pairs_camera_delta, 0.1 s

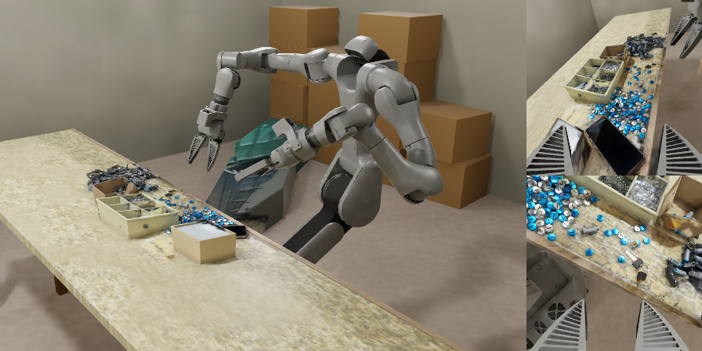R -238 -43 2122, -33 93 14, -87 -36 35, 71. L -41 -1 1728, -75 43 50, 51 -10 85, 119. Camera 797, 0 -94 -34

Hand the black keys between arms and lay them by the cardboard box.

R: position x=-17 y=+1 z=-5 rotation rx=+1.4 ry=-1.0 rz=-1.9 grip=-8 | L: position x=-11 y=-7 z=+0 rotation rx=-0.5 ry=+3.8 rz=-0.1 grip=-15
